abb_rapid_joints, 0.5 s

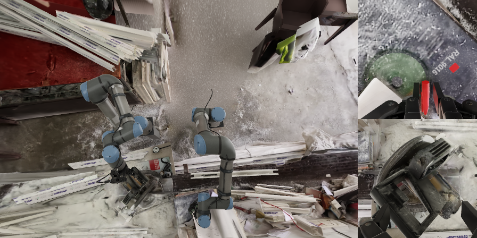R joints -71 -53 -111 -76 82 14, 376 -364 443, 51 1 -86, 2 -100 0, 88. L joints -98 -127 -76 -68 90 125, 689 78 101, -1 0 -100, -71 70 1, 19. Camera 262 -31 1638, -18 2 -98, 11 99 0
T_ROB_R: MoveAbsJ [-71.3,-53.2,-111.1,-76.1,81.5,14.4], vmax, fine, tool0;
T_ROB_R: g_MoveTo 87.6;
T_ROB_L: MoveAbsJ [-98.3,-126.5,-75.9,-67.8,89.8,125.5], vmax, fine, tool0;
T_ROB_L: g_MoveTo 19.5;

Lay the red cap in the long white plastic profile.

T_ROB_L: MoveAbsJ [-98.2,-127.0,-77.5,-65.8,89.8,125.6], vmax, fine, tool0;
T_ROB_L: g_MoveTo 13.3;
